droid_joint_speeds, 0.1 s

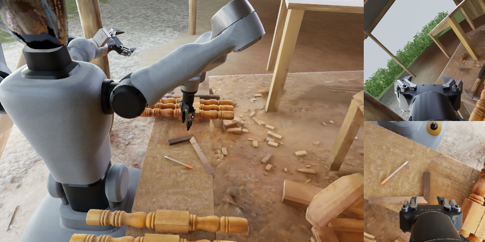R joints -73 -34 15 124 23 1 -52, 285 -352 92, -1 6 -100, 92 40 2, 56. L joints 119 64 -97 -129 -104 19 -65, 517 -81 392, 91 -38 -16, -39 -63 -67, 90. Camera -623 -392 781, 80 5 -59, 6 -100 0

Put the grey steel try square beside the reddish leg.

[-0.43, 0.21, 0.11, -0.06, -0.24, -0.12, 0.20, 0.45, -0.02, 0.00, -0.01, 0.01, -0.05, 0.02, 0.02, 0.11]
